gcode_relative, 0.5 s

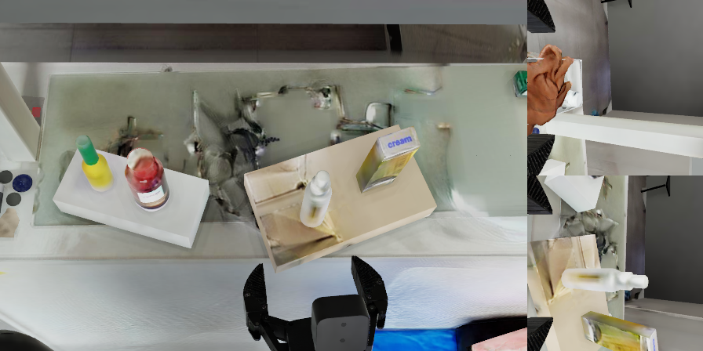R 226 -292 89, 88 7 -46, 8 -100 -1, 105. L 260 222 164, 95 -15 -27, -15 -99 1, 105. Camera 5 -214 857, 40 -4 -92, -2 -100 3

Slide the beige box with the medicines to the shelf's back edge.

T1 G91 G1 X-0.2 Y-36.2 Z-41.2 A-0.4 B7.4 C-2.8 S105.2
